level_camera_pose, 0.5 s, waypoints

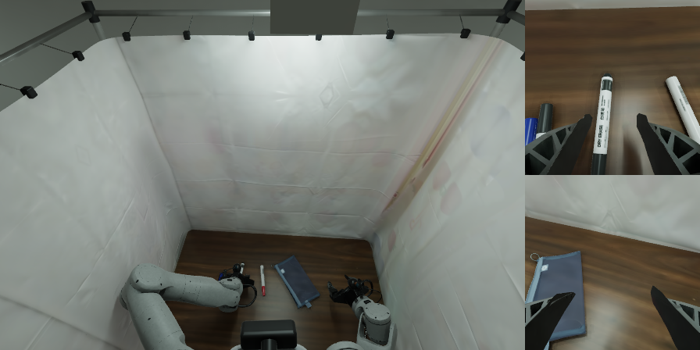R 296 1085 421, -24 59 77, 96 3 27, 82. L -127 1187 488, 6 79 61, 99 1 -11, 49. Camera 1250, -1 72 69, 100 2 0
R574771355476559577596503527082 L468797372506579561599501489049

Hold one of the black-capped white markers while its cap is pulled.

L466808378508591542598500482030
